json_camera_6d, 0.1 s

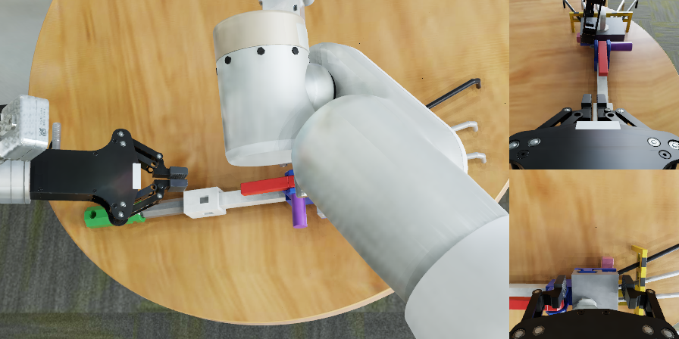R 75 -17 705, 27 11 96, 96 -14 -25, 57. L -79 10 731, 96 4 29, 6 95 -32, 5. Camera 715, -29 -29 -91
{"right": {"position": [0.075, -0.017, 0.705], "rotation": [-0.107, -0.983, 0.147, 0.957, -0.142, -0.253], "gripper": 0.057}, "left": {"position": [-0.079, 0.010, 0.731], "rotation": [0.289, -0.318, -0.903, 0.056, 0.947, -0.316], "gripper": 0.005}}

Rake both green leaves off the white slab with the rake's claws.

{"right": {"position": [0.068, -0.028, 0.672], "rotation": [-0.112, -0.984, 0.138, 0.957, -0.144, -0.252], "gripper": 0.058}, "left": {"position": [-0.049, 0.020, 0.743], "rotation": [0.300, -0.323, -0.898, 0.053, 0.945, -0.323], "gripper": 0.028}}
